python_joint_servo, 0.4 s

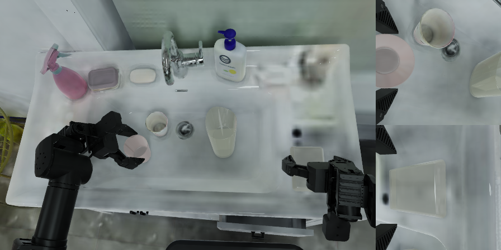R joints -12 -63 30 -135 62 -33 79, 373 -203 14, 51 0 -86, 0 100 1, 108. L joints -7 42 -3 -96 -18 29 -82, 425 309 -78, 15 -46 -88, -93 -37 3, 89. Camera 153 5 866, 35 14 -93, 5 -99 -14
right.servo_j([-0.206, -1.104, 0.515, -2.358, 1.088, -0.580, 1.387])
right.gripper.move(0.108)
left.servo_j([-0.115, 0.727, -0.052, -1.681, -0.314, 0.499, -1.429])
left.gripper.move(0.089)

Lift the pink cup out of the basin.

left.servo_j([-0.100, 0.698, -0.030, -1.703, -0.267, 0.482, -1.431])
left.gripper.move(0.065)
